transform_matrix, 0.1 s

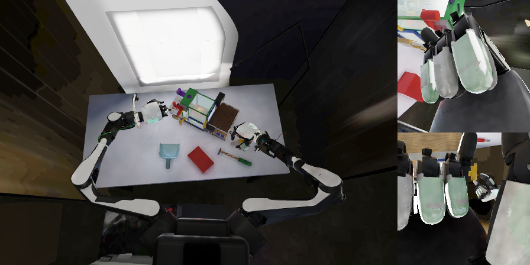R 349 -182 127, -35 77 -53, -90 -43 -2, 35, tips 44 107 74, 49 46 80, 24 79 11, 36 79 -5, 51 78 -21. L 493 224 232, 38 -25 -89, 16 -93 33, 53, tips 19 -115 69, 21 -34 73, 16 -78 7, 32 -76 -5, 50 -74 -17. Camera 6 18 1191, 35 0 -94, 1 -100 1
right matrix: 0.247 -0.903 -0.352 0.349 -0.471 -0.429 0.771 -0.182 -0.847 -0.025 -0.531 0.127; gripper: 0.035; thumb: 0.044 0.107 0.074; index: 0.049 0.046 0.080; middle: 0.024 0.079 0.011; ring: 0.036 0.079 -0.005; little: 0.051 0.078 -0.021
left matrix: 0.912 0.160 0.378 0.493 0.268 -0.930 -0.253 0.224 0.311 0.332 -0.891 0.232; gripper: 0.053; thumb: 0.019 -0.115 0.069; index: 0.021 -0.034 0.073; middle: 0.016 -0.078 0.007; ring: 0.032 -0.076 -0.005; little: 0.050 -0.074 -0.017

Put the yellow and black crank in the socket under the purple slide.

right matrix: 0.184 -0.917 -0.354 0.375 -0.471 -0.399 0.787 -0.210 -0.863 0.022 -0.505 0.110; gripper: 0.042; thumb: 0.044 0.106 0.074; index: 0.049 0.046 0.079
left matrix: 0.914 0.245 0.323 0.509 0.334 -0.908 -0.254 0.222 0.231 0.340 -0.912 0.234; gripper: 0.050; thumb: 0.019 -0.116 0.070
